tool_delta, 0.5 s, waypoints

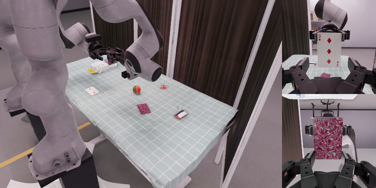R -147 406 986, -66 0 75, -75 0 -66, 52. L -182 451 1028, 66 1 -75, -75 0 -66, 76. Camera 679, 0 56 83, 100 0 0

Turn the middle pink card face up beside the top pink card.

R500498500500500500490 L492498520500501501499
